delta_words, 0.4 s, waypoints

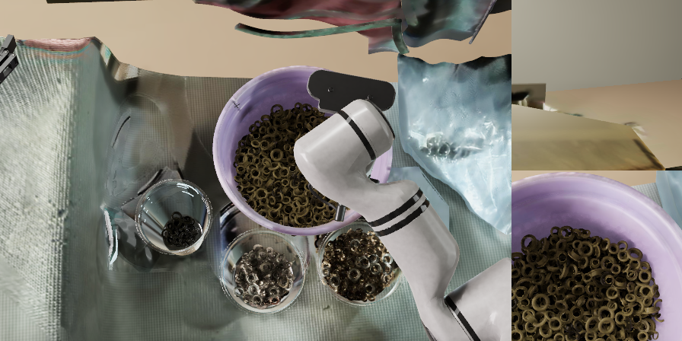R 123 930 262, 11 99 13, 97 -8 -21, 24. L -332 750 395, 21 26 94, 97 2 -22, 64. Camera 1063, 0 95 30, 100 0 0

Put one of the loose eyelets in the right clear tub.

R left 11 down 8 near 2 tipnear 1 cw 1 open 1
